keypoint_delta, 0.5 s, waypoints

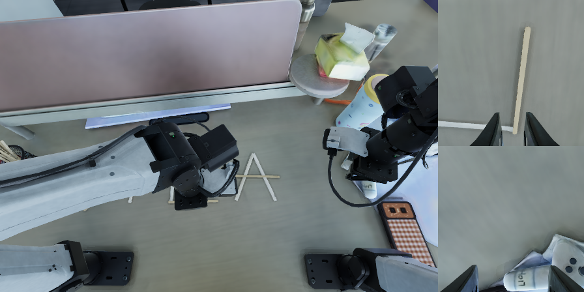R 313 430 156, 0 100 -1, 37 1 93, 49. L -62 478 110, 1 100 2, 11 2 -99, 19. Camera 554, 0 90 44, 100 1 0

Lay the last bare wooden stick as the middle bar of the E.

R500500500498500496502500504 L286503518518499502471500491
